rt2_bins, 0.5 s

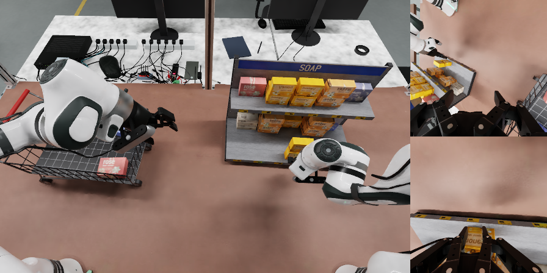R 450 -395 102, 34 -15 -93, 6 99 -14, 35. L 390 143 392, 13 -48 -87, -24 84 -50, 89. Camera -6 10 1011, 54 1 -84, 2 -100 0

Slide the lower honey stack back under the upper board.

0 128 128 116 126 124 129 155 128 128 128 128 128 128 0
